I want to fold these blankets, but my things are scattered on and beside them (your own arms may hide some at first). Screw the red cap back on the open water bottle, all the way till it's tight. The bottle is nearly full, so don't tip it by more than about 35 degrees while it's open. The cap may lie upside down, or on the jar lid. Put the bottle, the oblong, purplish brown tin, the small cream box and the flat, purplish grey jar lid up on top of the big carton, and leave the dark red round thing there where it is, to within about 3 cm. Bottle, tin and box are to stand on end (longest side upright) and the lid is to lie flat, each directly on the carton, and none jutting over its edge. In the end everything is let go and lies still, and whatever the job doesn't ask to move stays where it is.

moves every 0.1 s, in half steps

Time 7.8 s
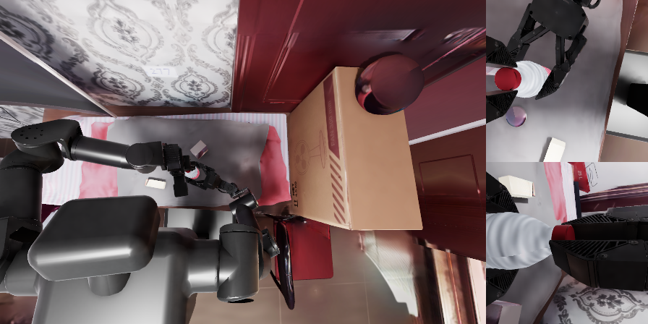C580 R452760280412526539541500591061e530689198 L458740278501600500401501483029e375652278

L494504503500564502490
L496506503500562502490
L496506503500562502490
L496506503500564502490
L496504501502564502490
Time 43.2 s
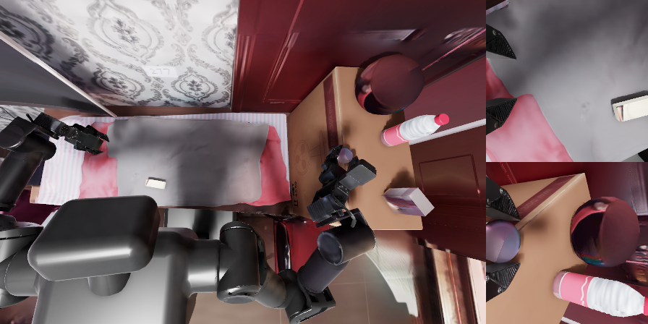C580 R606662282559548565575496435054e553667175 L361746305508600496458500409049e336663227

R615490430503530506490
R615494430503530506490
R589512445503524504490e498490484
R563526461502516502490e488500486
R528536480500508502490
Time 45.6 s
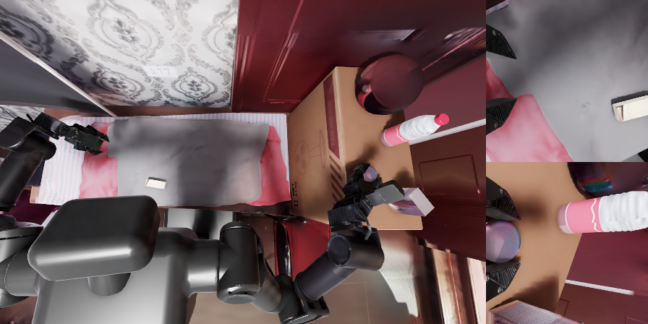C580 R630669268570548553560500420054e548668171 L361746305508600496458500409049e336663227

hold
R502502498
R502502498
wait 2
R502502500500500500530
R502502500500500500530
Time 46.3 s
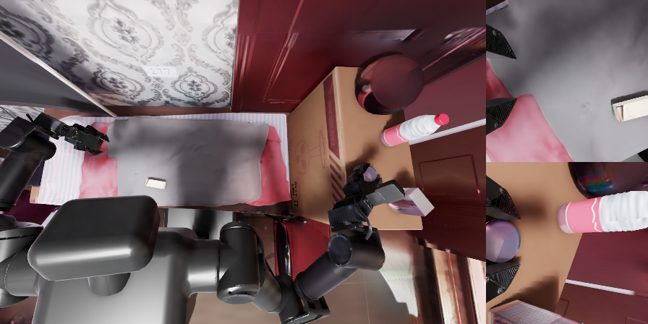C580 R630669268570548552560500420063e548668171 L361746305508600496458500409049e336663227

R500502500500500500527
R498500500500500500512
hold
hold
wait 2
R478488489500498500500
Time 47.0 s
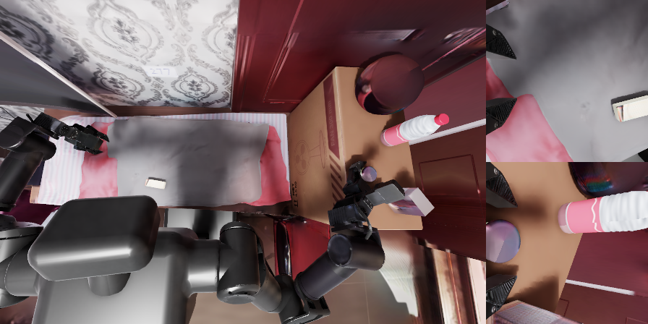C580 R629669268570549553561500420083e548668171 L361746305508600496458500409049e336663227

R458474475
R423466499504480497500
R393466529505462495500
R377484543504454497500
R377498547502452498500
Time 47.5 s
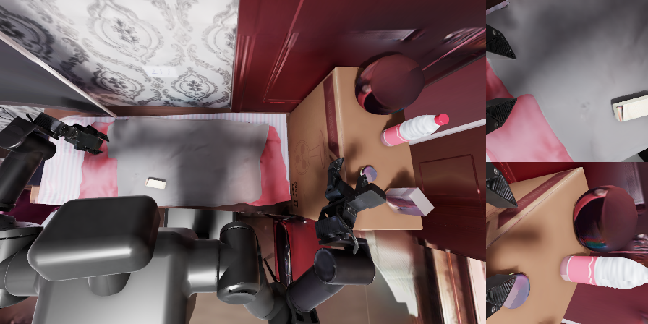C580 R607663273555546570578502437083e542668166 L361746305508600496458500409049e336663227

R377518543500452502500
R374530540501454504500e461488465
R375546533499456504500e460480459
R373560530495456507500
R372572524493458509495
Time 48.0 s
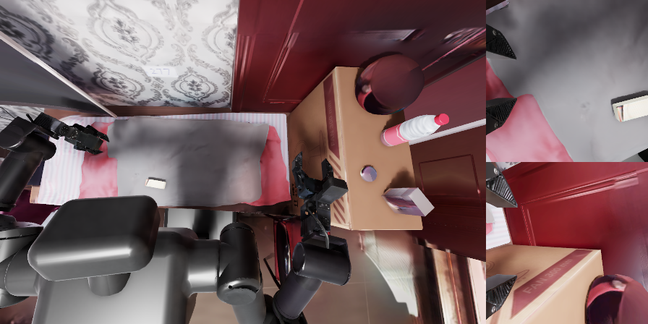C580 R573672284518546587597504477083e533665157 L361746305508600496458500409049e336663227

R376574521493460509495
R377584515491460511495e507452465
R381588512490462514500e528446472
R383602504486464514500
R385598504488464512500
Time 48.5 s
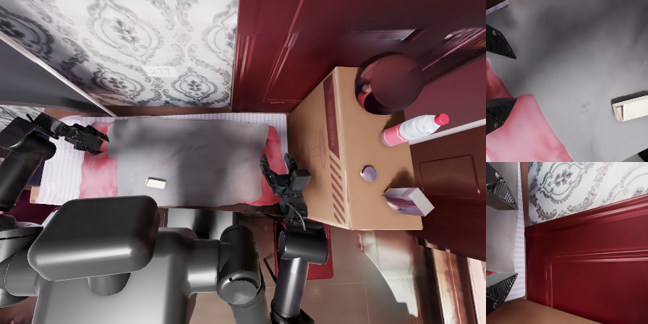C580 R547690288489552585599511507078e534657152 L361746305508600496458500409049e336663227

R387598501488466512500e550484513
R387598500488466512500e556490523
R388598493487466508500
R388594491489466508500
R385588490493466507500
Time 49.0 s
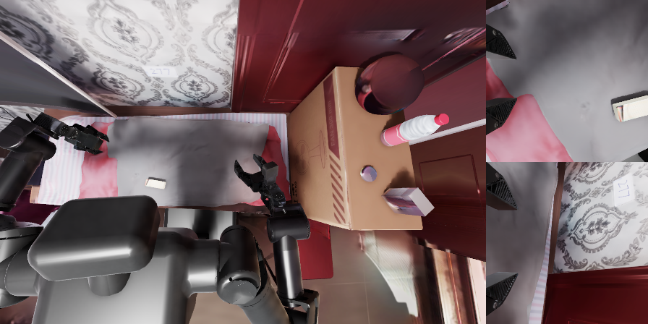C580 R520713288461558572592520534078e546657158 L361746305508600496458500409049e336663227

R385586488495466505500
R383582484494464503500
R382580482496464501500
R382576478500464498500
R379576474499464496500
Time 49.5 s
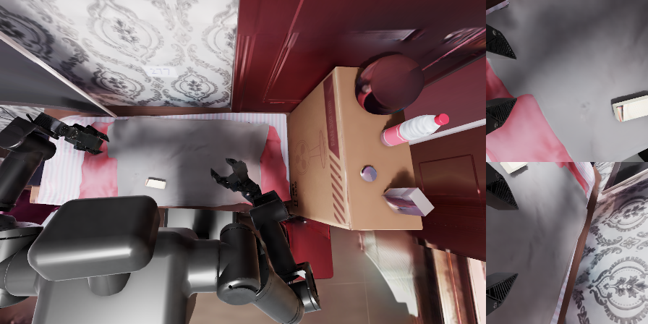C580 R492735283442560555578521559078e552664171 L361746305508600496458500409049e336663227

R379572470499462496495
R379568470501462496495
R380566468503464494500
R378564466505464491500
R376560463507462491500
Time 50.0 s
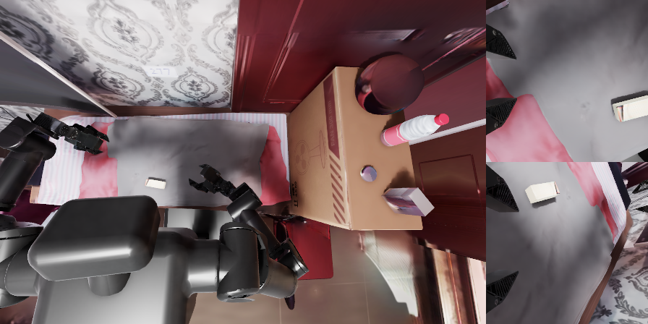C580 R460755274431564534554513583073e548677187 L361746305508600496458500409049e336663227

R377558460507462491500
R377556458509462491500
R377554456509464491500
R391546459509468491500
R406538465507472491500
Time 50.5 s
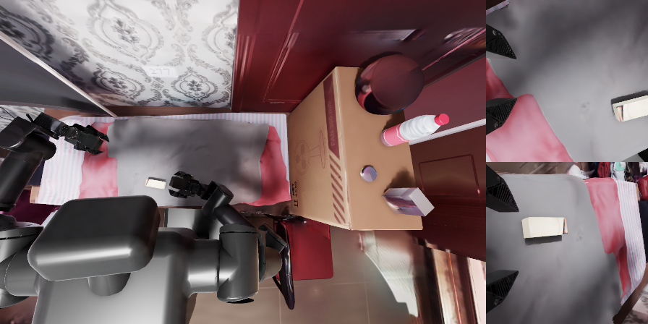C580 R432768263430569518527502596073e536687199 L361746305508600496458500409049e336663227

R432530473505478493500
R447522481503484495500
R474512489502492498500
R489502495
hold
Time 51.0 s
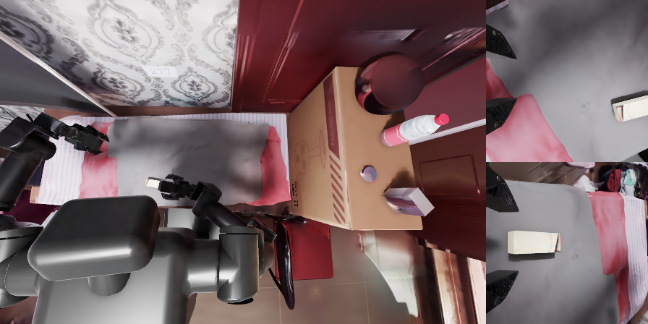C580 R423772260430571513518500598073e528690204 L361746305508600496458500409049e336663227

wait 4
R480522505500500498494
R461544507500500498494
R441552512500500500489
R439558514502500498491
R455542512502500500490
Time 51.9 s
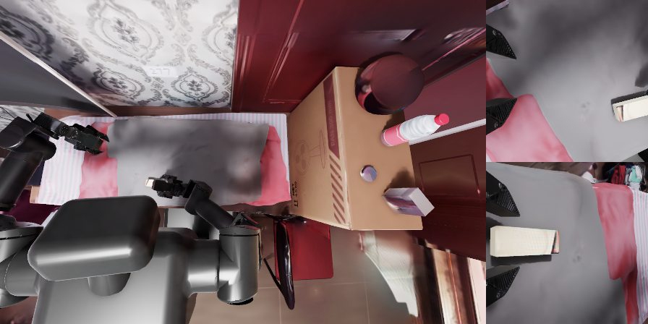C580 R414783262432572513518499598063e518692209 L361746305508600496458500409049e336663227

R473524506500500500493e476502534
R493514505500500498467e498500529
R499504504502498498469
R502502502500500500477
R502504500500502500491
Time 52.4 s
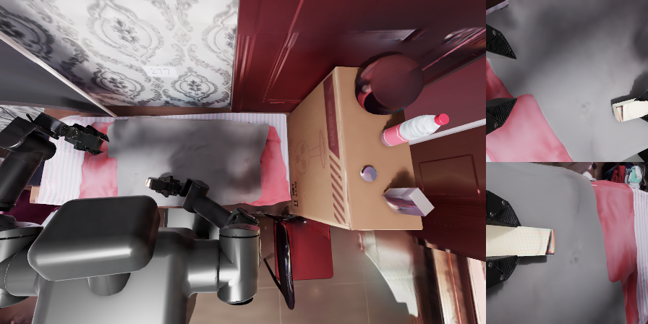C580 R410785262431571513517499598032e515693214 L361746305508600496458500409049e336663227

R504504499500502500495
R504502499500500500495
R502502500498500500495
R502502500498500498505
hold
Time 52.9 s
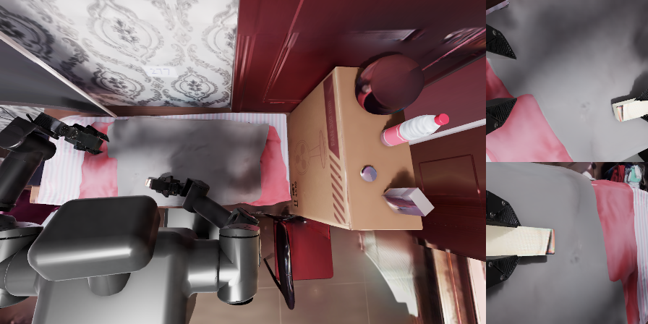C580 R410785262431571513518499598032e515693213 L361746305508600496458500409049e336663227

hold
hold
hold
R504474501
R506446501
R535416517501502504500
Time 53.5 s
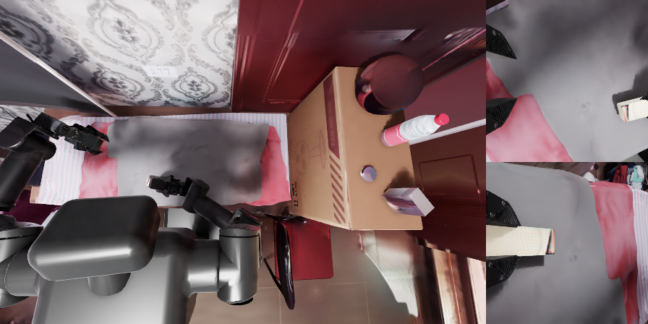C580 R412779263432573512518500598032e520692212 L361746305508600496458500409049e336663227

R563402532499504506500
R595412547501506504500
R600418549501506506500
R606424548499504504500e591464502
R606424550501504504500e587460504
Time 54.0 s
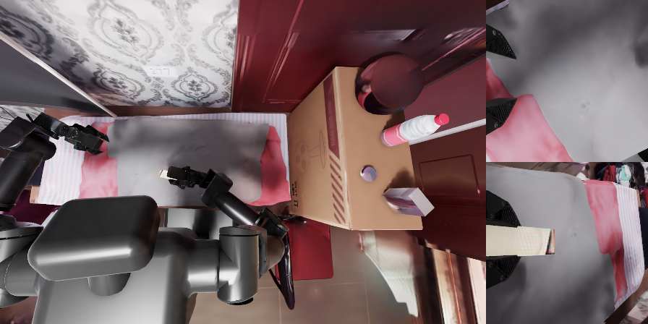C580 R436759273430571513521503598032e541685210 L361746305508600496458500409049e336663227

R606420554
R606420552502504502500
R606422548
R605422546
R608420548
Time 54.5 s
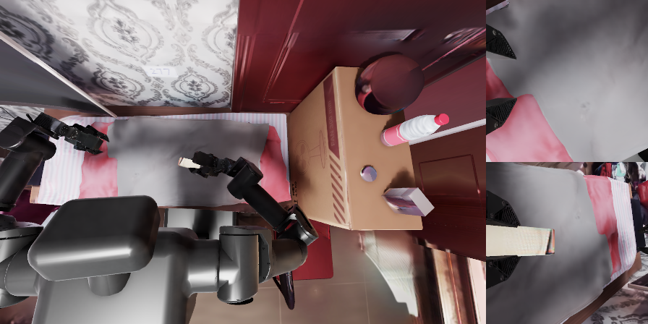C580 R464741284430570514523504597032e560673211 L361746305508600496458500409049e336663227

R608420548
R607420546506500497500
R607420544508500497500
R604418540509498495500
R606420538509496493500
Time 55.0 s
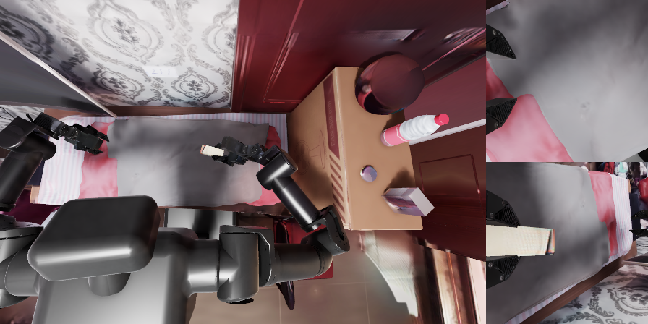C580 R491721295432571517523499597033e574655210 L361746305508600496458500409049e336663227

R604414534511492492500
R608412534513492490500
R607410528514490488500
R604410522516486486500e513458478
R601408514522482481500e502488467
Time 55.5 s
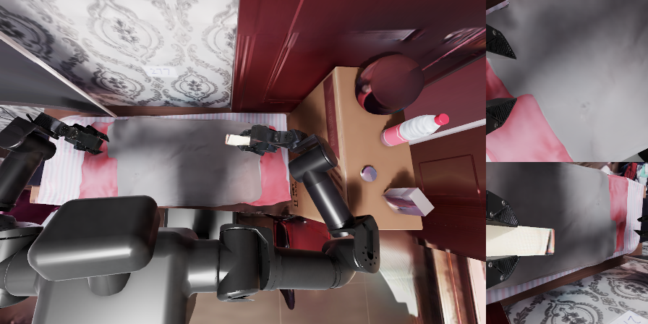C580 R518699302438577518511485598033e581639208 L361746305508600496458500409049e336663227

R599402513527480476500
R602404504528478470500
R605406502528478466500
R608412495523480462500
R614416492521482461500
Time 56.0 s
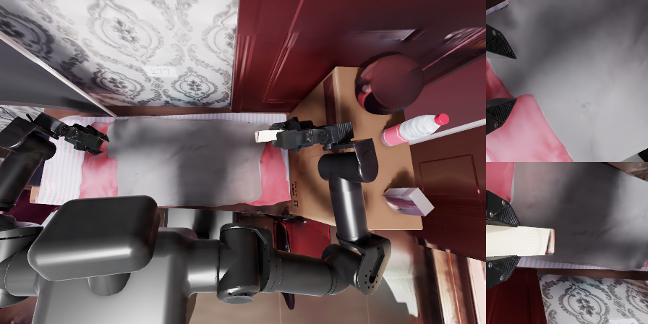C580 R542679302457587524486467593033e581639203 L361746305508600496458500409049e336663227

R618424490518484457500
R622430489516488453500
R621434485513490450500
R623436483513490448500e505472493
R623438483511490448500e507470489
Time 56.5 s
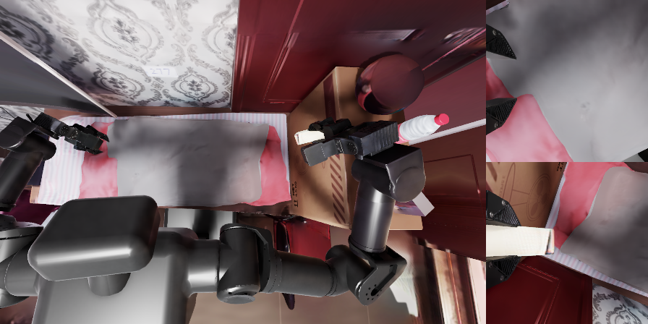C580 R578661297498594533458469586033e581635201 L361746305508600496458500409049e336663227

R626446477507494447500
R626452477506496445500
R626452475506496445500
R623462473507498447500e498490474
R623470473507498447500e495494466
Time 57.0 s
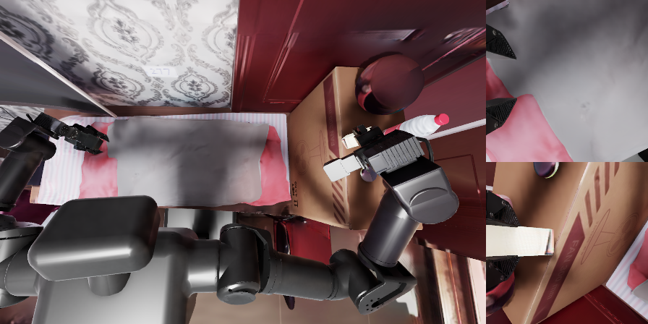C580 R608649292539584539446487583033e582632198 L361746305508600496458500409049e336663227

R599506472502500457500
R572530480502500469500
R535542489500498484500
R507540495
R498524500e496500484
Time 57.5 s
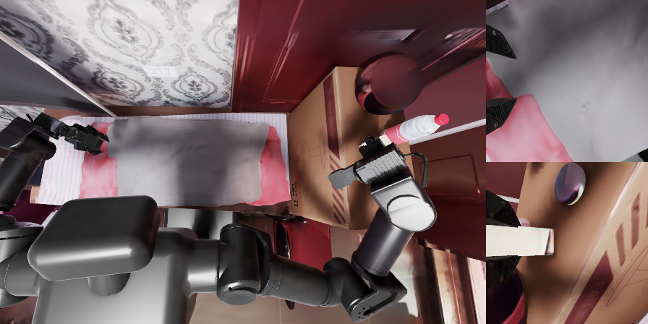C580 R625655288559571539445500583033e579637192 L361746305508600496458500409049e336663227

R496510501e499494490
hold
hold
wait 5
R500506500
R500512500
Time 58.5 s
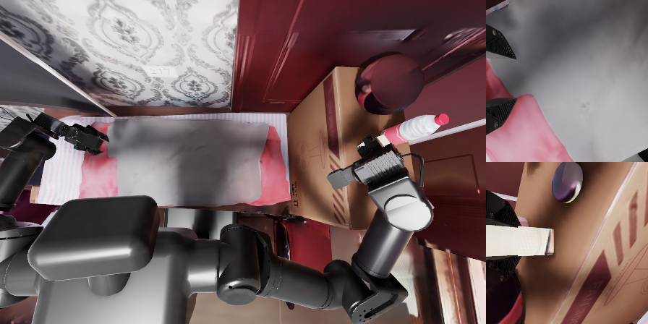C580 R625656288558571540444500583033e579636191 L361746305508600496458500409049e336663227

R500512498
R500512498
R500514500
R500512498
R500500500
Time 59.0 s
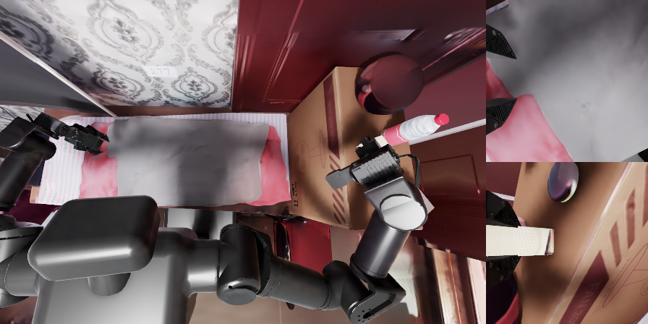C580 R625658288559571540444500583033e579637190 L361746305508600496458500409049e336663227

hold
hold
hold
hold
R500502500500500498530
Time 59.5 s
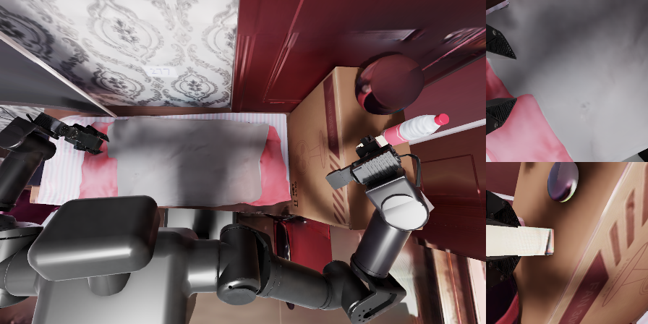C580 R625658288558571540444500583035e579637190 L361746305508600496458500409049e336663227

R500502500500500498530
R500500500500500500523
R500500500502500500509
hold
hold
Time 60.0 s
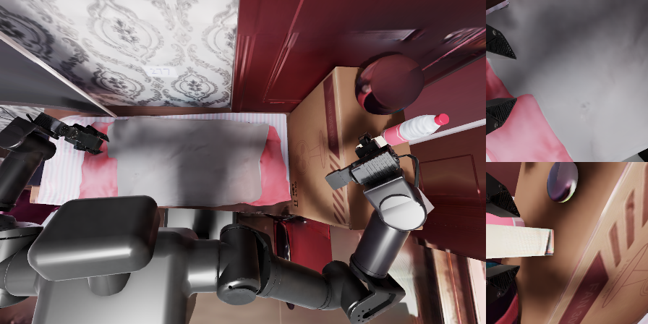C580 R625658288559570540444500583061e579637190 L361746305508600496458500409049e336663227

hold
hold
R487484492
R475470481
R462442471504498499500
R450426462506494499500
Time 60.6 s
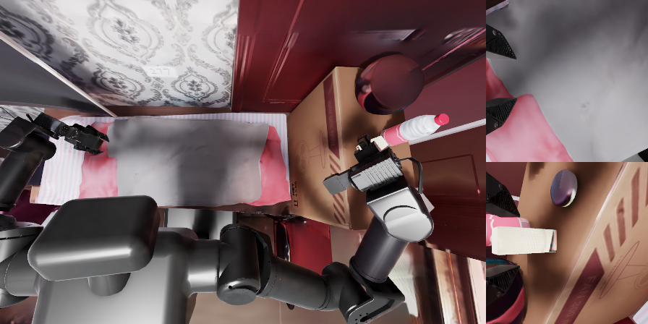C580 R618650284557570542443498582062e578637189 L361746305508600496458500409049e336663227

R459422467506496497500e496476474
R470430474e501462478
R479450481495504497500
R484462486492506497500
R489480495494502499500
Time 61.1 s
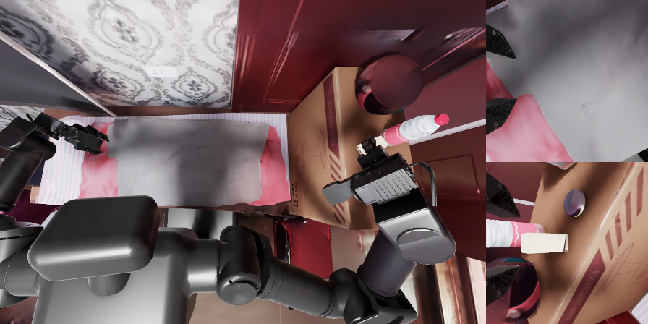C580 R611636279559570541444499583062e579631186 L361746305508600496458500409049e336663227

R496492501e501480496
Re499486490
R502502498
hold
hold
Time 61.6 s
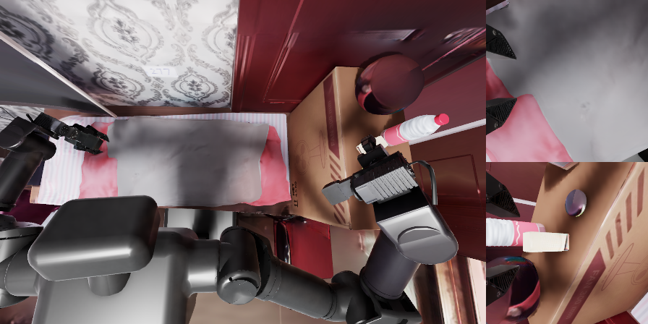C580 R611636279559570540443500583062e579629186 L361746305508600496458500409049e336663227

hold
hold
hold
hold
hold
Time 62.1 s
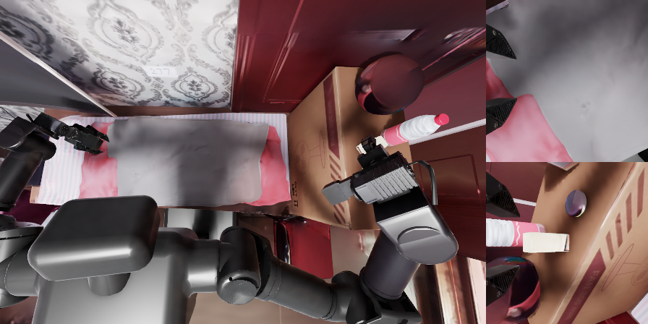C580 R611636279559570540444500583062e579629186 L361746305508600496458500409049e336663227

hold
hold
hold
hold
hold
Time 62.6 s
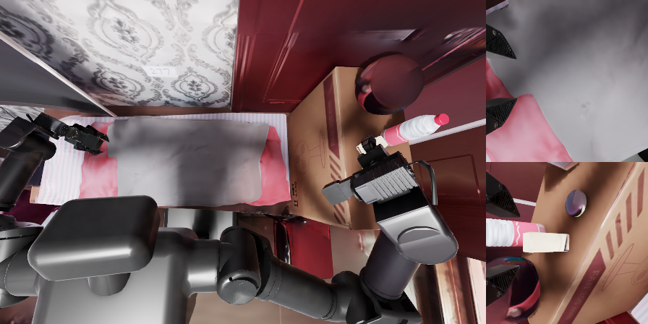C580 R611636279559570540444500583062e579629186 L361746305508600496458500409049e336663227

done
